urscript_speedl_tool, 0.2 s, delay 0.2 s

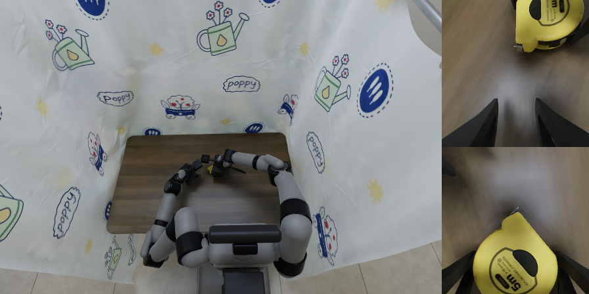R -53 1179 580, -33 94 6, 20 0 98, 74. L -155 1171 557, 51 75 42, 50 14 -86, 35. Camera 1207, -2 85 53, 100 2 0

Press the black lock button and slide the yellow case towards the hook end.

speedl(in_tool([0.000, 0.001, 0.018, 0.00, 0.01, 0.00]), a=5) # right
rq_move(144) # right
speedl(in_tool([0.005, -0.006, -0.055, -0.01, 0.00, 0.00]), a=5) # left
rq_move(138) # left
